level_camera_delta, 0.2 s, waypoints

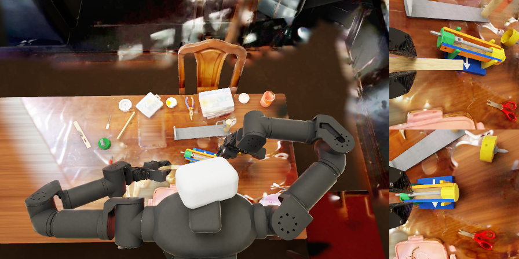R 111 1100 259, -27 96 1, -26 -7 -96, 12. L -134 1227 223, 56 79 26, -6 35 -94, 20. Camera 1325, 0 94 33, 100 0 0

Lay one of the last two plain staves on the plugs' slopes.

R500500500500500500499 L571485514517509498480
